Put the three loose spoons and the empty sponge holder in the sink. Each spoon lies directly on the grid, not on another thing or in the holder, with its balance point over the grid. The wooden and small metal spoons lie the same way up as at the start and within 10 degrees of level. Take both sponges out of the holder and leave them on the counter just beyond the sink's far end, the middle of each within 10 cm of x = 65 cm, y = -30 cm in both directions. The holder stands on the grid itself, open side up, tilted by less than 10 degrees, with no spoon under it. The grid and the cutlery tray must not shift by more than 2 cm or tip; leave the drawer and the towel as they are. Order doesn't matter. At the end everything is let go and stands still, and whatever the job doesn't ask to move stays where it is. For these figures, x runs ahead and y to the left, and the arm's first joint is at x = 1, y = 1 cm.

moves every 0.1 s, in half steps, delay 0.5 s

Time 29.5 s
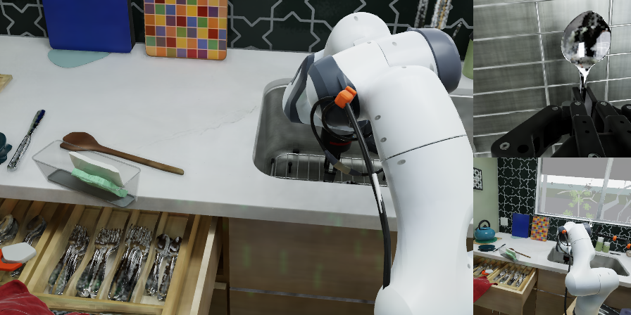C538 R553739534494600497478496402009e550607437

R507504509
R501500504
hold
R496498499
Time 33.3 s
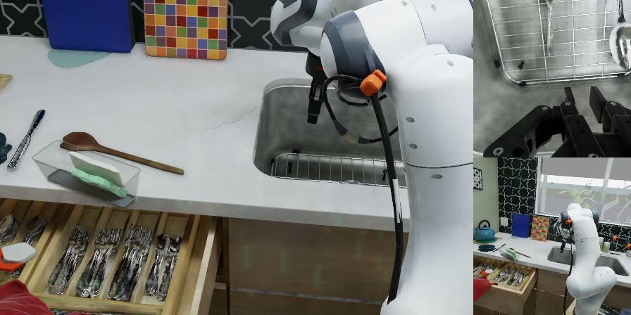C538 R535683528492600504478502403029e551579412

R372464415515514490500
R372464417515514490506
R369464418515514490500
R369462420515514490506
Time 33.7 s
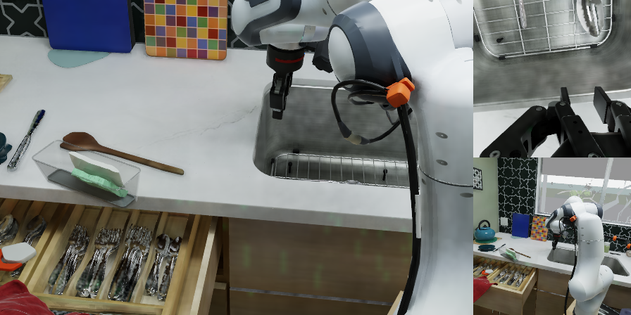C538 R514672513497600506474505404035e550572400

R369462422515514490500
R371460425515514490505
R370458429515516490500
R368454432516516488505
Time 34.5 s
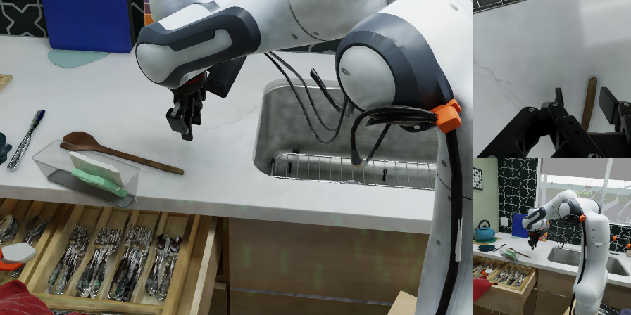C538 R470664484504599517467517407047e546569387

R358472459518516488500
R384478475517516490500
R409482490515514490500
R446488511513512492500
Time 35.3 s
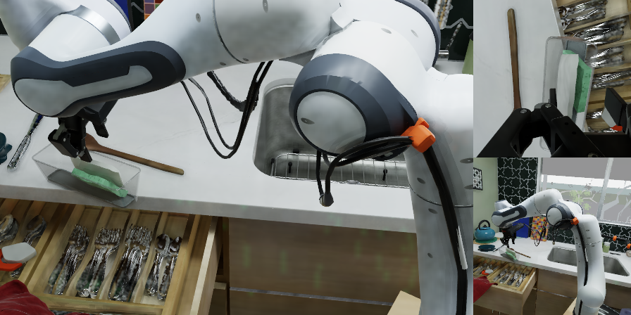C538 R432655458511596525461527412055e531575384

R497492526509508495500
R495494522506506497500
R494498513504504499500
R495500507
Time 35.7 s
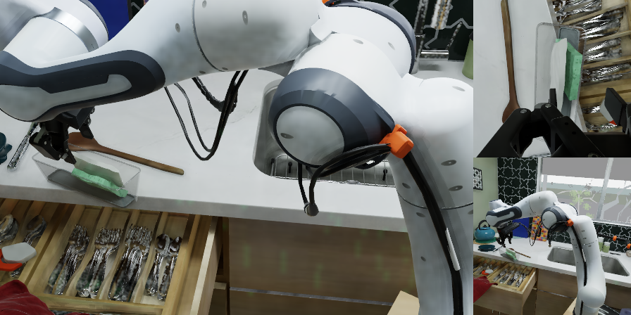C538 R428655458512596526460529413055e526578384

hold
hold
R501498496
R501498496
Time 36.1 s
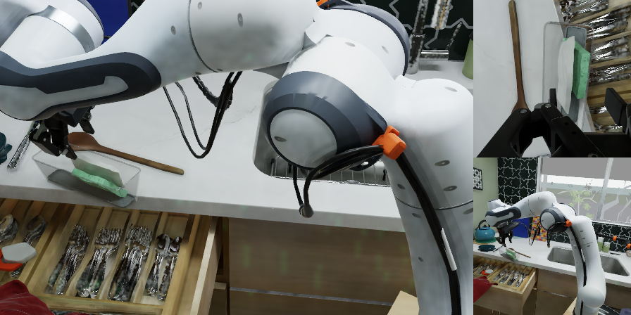C538 R428654460515595529458532415055e525579385

R503498496
R503500496
R503500496
R503498496
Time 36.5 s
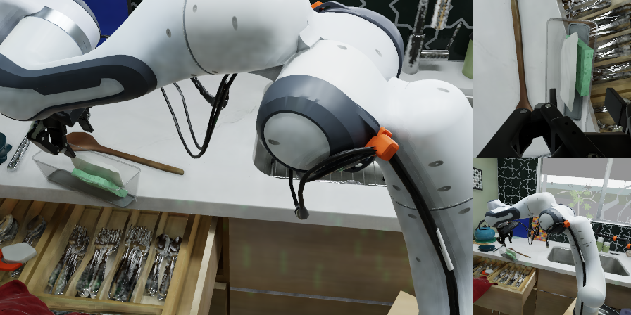C538 R428654461515594529458533415055e524580385

R504498499
R504498499
R504498499
R504498499
R502498498
R502500498
R502500498
hold
R502502498
R505526509500500500478
R508550519500502500478
R509570527500502500480
R506582533502502502490
R500580532
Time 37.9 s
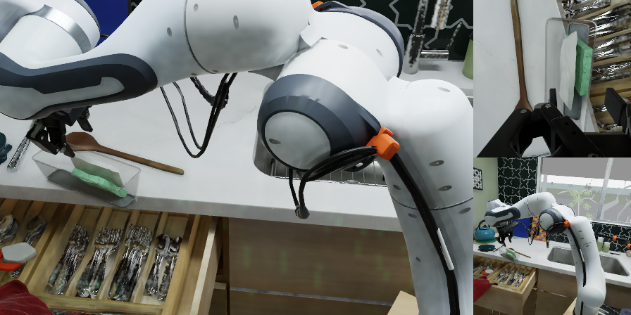C538 R428653461515594529458533415055e524580386

R496574530
R495560526
R493548523
R491530519503500504490
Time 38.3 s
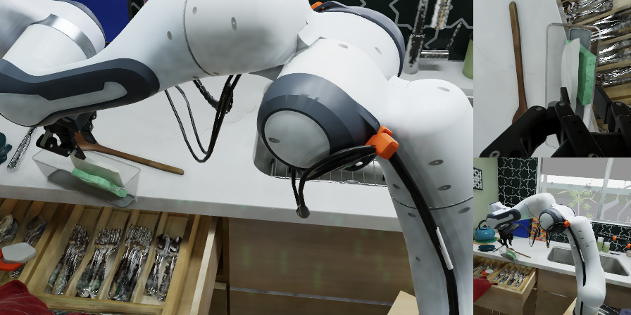C538 R430660463517595528458532415033e524580386

R490518517503500504490
R488510515504500503492
R488508515
R488508515
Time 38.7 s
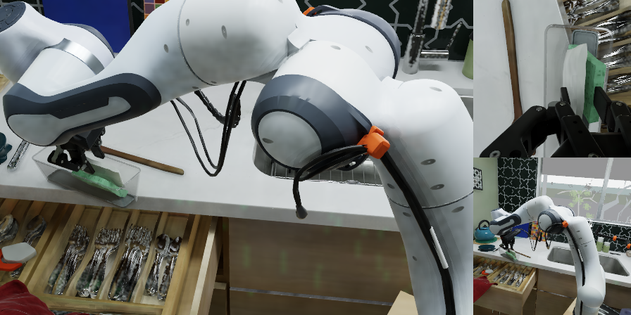C538 R432670465517595528458532415033e523581387

R490508513
R491506511
R493504507
R494502503
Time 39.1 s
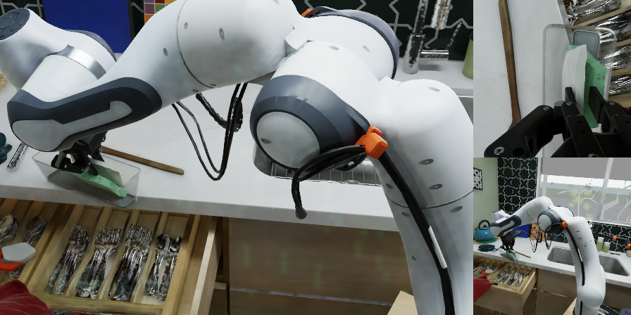C538 R432671466516595528458532415022e523581388

R494500501
R496498499500500500478
R498498500500500500478
R500498500500500500481
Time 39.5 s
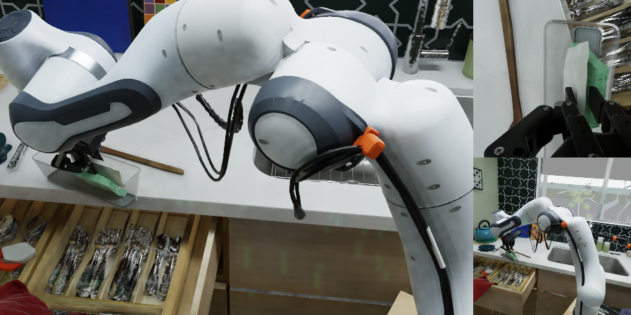C538 R431672467515595529458532415022e522582388

R500498500500500500491
R501498496
R501498496
R501482496
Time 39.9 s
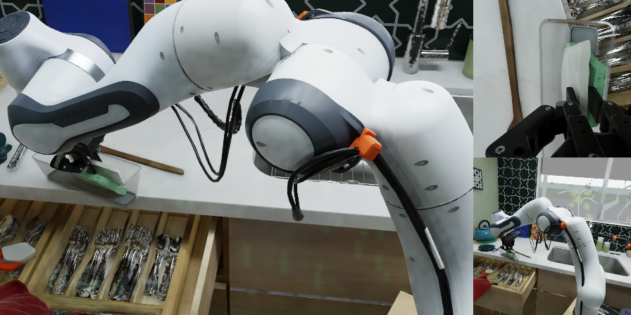C538 R430672467515594529458533416010e522582388

R503464496
R503438494
R509416493
R511408491
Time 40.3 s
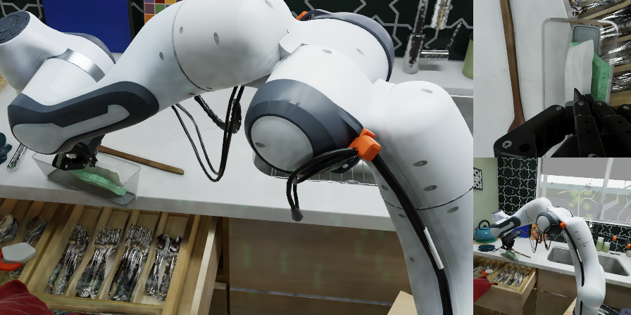C538 R430672468515594529457533416003e522582388

R515410492
R515436492
R515464492496496497497
R515484492496496497497
R515494492495496495497
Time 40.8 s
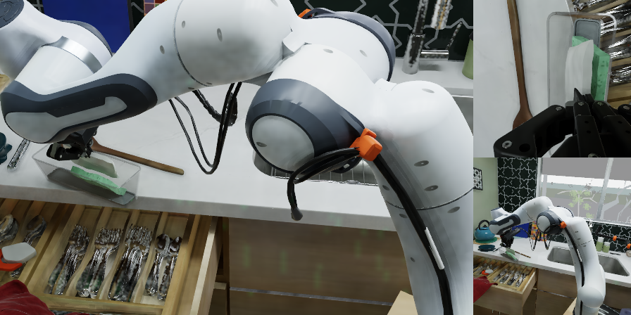C538 R429663468515594530456534417003e522582388

R515496492495496495497
R515496494495496495497
R511494493
R507494495
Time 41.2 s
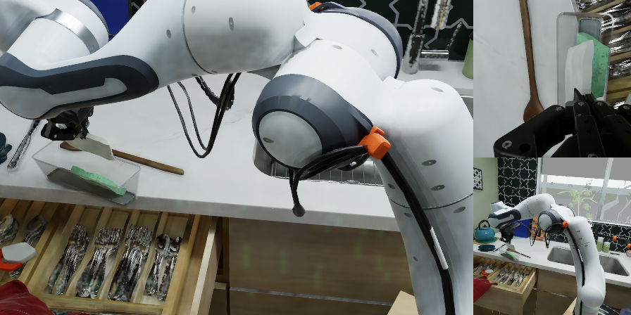C538 R429656468514594531455534417003e523581387

R505494495
R503496494
R501500496
hold
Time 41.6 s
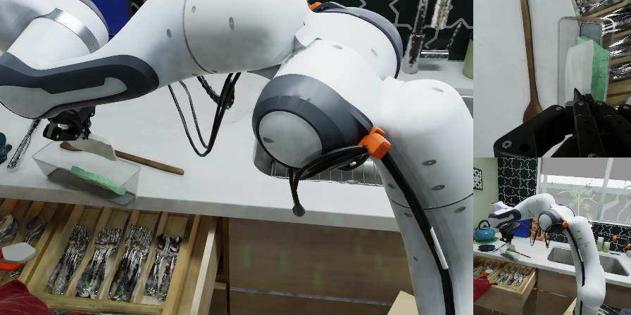C538 R430656468516594530457534416003e524581387

R500504498
hold
hold
hold
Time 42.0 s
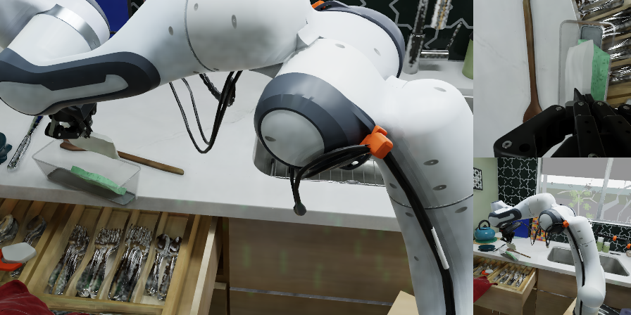C538 R431655467516594529458533416003e524580387

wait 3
R515504522504494501497
R531504544508488503497
R558504584516478504497
R580504613522470505497
R600502630526464501497
R608502633528460502497
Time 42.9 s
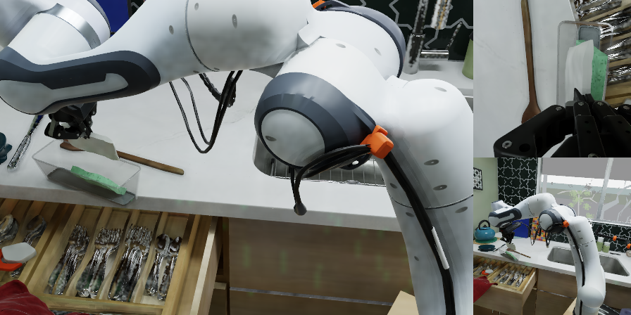C538 R431655467516594529458533415003e525580387

R608502629530460500497
R605504623531458498497
R599510620531458496497
R596514617531458496497
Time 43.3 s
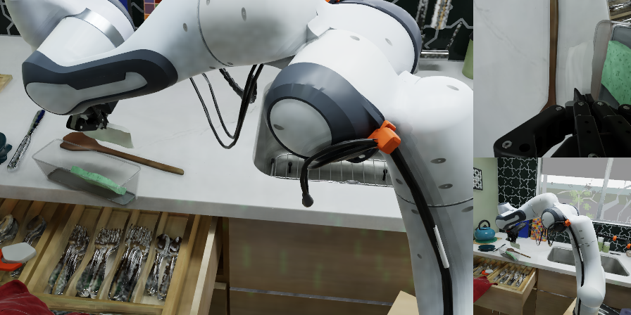C538 R439657483511592537467539414003e529577388

R592526617531460494497
R587536618531460492497
R571560602531464492497
R555584592532466490497
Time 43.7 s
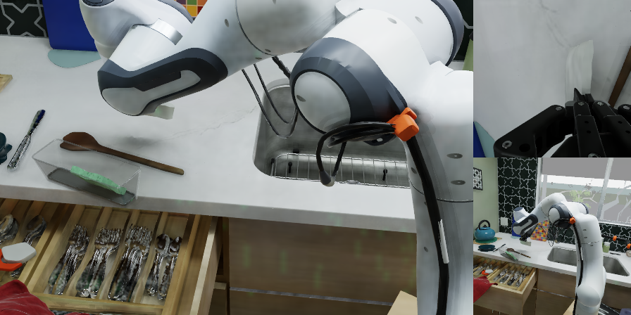C538 R456658505503585552483552416003e537574391

R523590557525472491497
R498586532519478494497
R478564511510486497497
R469544504508492499497
